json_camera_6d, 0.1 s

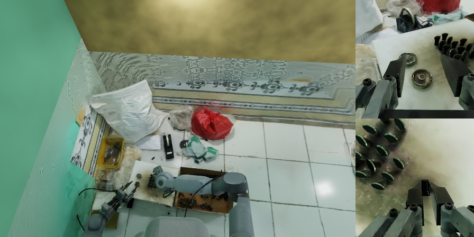R -93 412 1419, -9 32 94, 89 -40 22, 11. L -265 402 1372, 56 -51 65, 81 51 -29, 43. Camera 1568, 0 -49 -87
{"right": {"position": [-0.093, 0.412, 1.419], "rotation": [-0.449, -0.858, 0.249, 0.889, -0.402, 0.218], "gripper": 0.011}, "left": {"position": [-0.265, 0.402, 1.372], "rotation": [0.183, -0.694, -0.697, 0.810, 0.508, -0.293], "gripper": 0.043}}

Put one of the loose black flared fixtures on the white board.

{"right": {"position": [-0.095, 0.413, 1.418], "rotation": [-0.448, -0.858, 0.250, 0.890, -0.400, 0.219], "gripper": 0.024}, "left": {"position": [-0.265, 0.402, 1.372], "rotation": [0.183, -0.694, -0.696, 0.810, 0.508, -0.293], "gripper": 0.045}}
